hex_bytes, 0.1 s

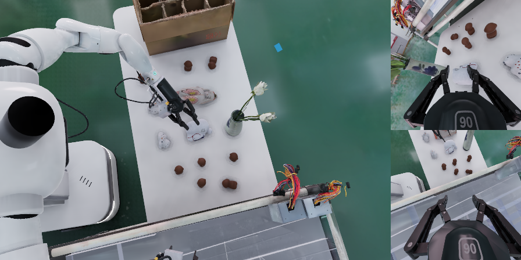R -40 993 -144, 19 85 48, 98 -12 -17, 74. L -15 1226 330, 59 53 -60, -78 58 -24, 54. Camera 1333, 0 97 24, 100 0 0

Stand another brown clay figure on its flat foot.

8008008008008008003F579179D79F7CE7AE8C9719
